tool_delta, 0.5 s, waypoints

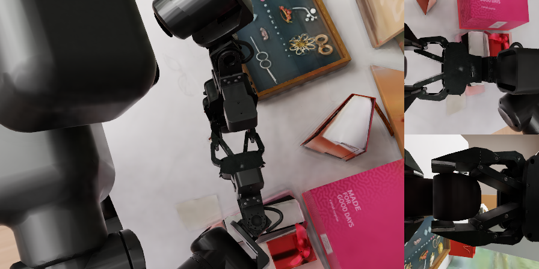R 57 1011 223, -22 12 97, 98 -2 22, 49. L 61 956 200, 12 86 -49, -98 1 -22, 49. Camera 1190, 0 98 19, 100 0 0

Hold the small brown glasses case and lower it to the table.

R502500500500500500456 L499498499500499500517
